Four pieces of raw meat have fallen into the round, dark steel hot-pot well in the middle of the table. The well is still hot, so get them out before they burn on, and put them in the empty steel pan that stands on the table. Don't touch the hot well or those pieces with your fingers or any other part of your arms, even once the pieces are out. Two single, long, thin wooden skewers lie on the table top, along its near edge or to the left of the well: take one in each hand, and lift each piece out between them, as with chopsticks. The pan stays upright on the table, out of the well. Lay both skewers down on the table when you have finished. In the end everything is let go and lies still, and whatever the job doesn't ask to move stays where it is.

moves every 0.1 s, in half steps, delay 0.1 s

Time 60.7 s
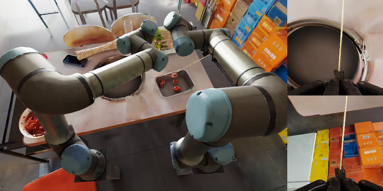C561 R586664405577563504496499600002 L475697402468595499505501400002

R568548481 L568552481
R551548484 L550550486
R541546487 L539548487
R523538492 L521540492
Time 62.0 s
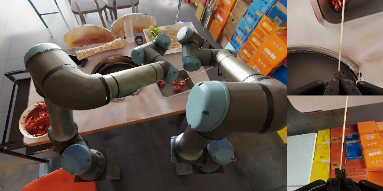C561 R600678401578563503496499600002 L489711398468595499505501400002

hold
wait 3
R500500506 L500500494
R500500513 L499500489
R502494515 L498492485
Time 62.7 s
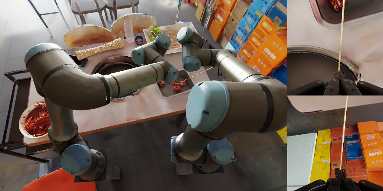C561 R600678401578563503496500600002 L489711398468595499505500400002

R502488515 L498486487
R507474511501500502498 L491472489
R510466509501500504498 L484462491501500498498
R503478518499496516498 L470466483500498492498
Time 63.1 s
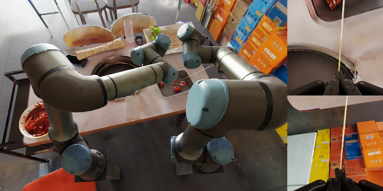C561 R601676403577564503496500600002 L488709395468595499505501400002

R493494529496494526498 L461476471502494486498
R477530548494490542498 L445500452502488480498
R468550557493488552498 L438514442503484476498
R460576565493486557498 L427526430503484476498
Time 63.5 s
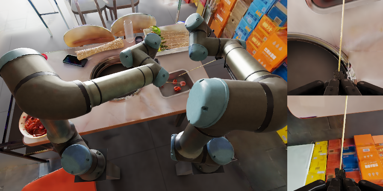C561 R599677409563577504491502600002 L481706389477597499510501400002

R459580567494486555498 L424526425504488478498
R457590568494488548498 L420524420503490484498
R458594569493490544498 L416522418502492488498
R459600567495492538498 L413520415501494490498
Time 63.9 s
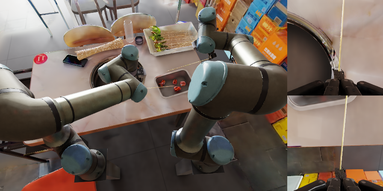C561 R591692421534594505482502598002 L466711375489599499518501402002

R459600567495492536498 L413520415501496490498
R461598568497492532498 L418526419500496492498
R461596566496492528498 L422534425502496494498
R468590559498496520498 L435548437
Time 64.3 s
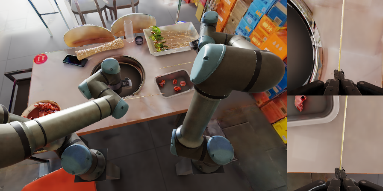C561 R584711433512599502477501597002 L451716360495600499521500402002

R470584552498498512498 L445554446
R478570537 L463556464
R484560526 L474550475
R492544514 L488540490
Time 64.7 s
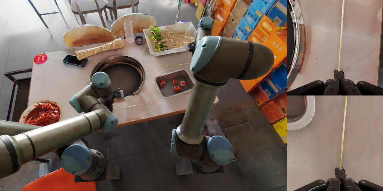C561 R579725441504600501475500597002 L442725351496600500522501402002

R495534509 L493532496
R497520503 L498520499
R498516501 L498514499
R498508501 L500506500
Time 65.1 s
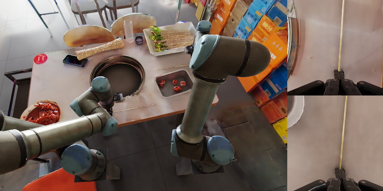C561 R579731442505600501476500597002 L440731350496600500522501402002

R498504501
hold
hold
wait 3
R500500500500500500533 L500500500500500500533
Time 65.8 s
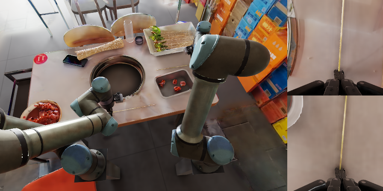C561 R578732442504600501476500597002 L440732350496600500522501402002

R500500500500500500533 L500498500500500500533
R500496500500500500532 L500496500500500500532
R500494500500500500518 L500492500500500500521
R500482500500500500505 L501482502500500500509
